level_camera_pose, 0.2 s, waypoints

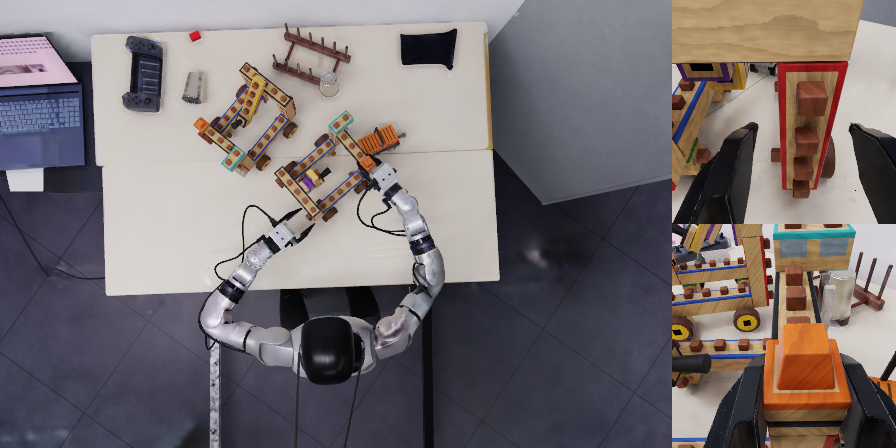R 78 1323 231, -63 26 73, 76 0 65, 31. L -84 1370 78, 74 25 63, 65 1 -76, 50. Camera 1505, 0 100 5, 100 0 0
R520831308437526573576500565031 L479843270574525563565501424050

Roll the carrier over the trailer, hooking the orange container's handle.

R520831308437526573576500565000 L483845273574526562564500423051
